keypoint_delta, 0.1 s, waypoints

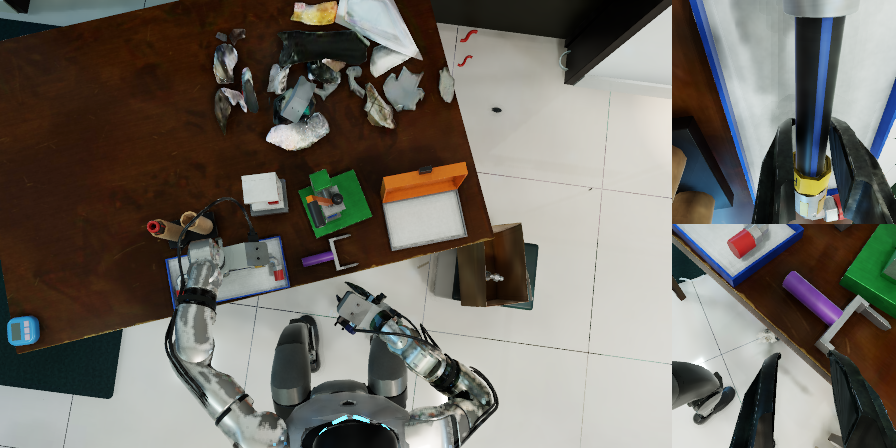R 18 1110 -28, -64 55 53, 58 -11 81, 28. L -247 1154 19, 0 99 -14, 20 -13 -97, 18. Camera 1189, 0 99 10, 100 0 0

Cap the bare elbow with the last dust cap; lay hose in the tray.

R500500500503500505498500498 L497508498499502517505497482
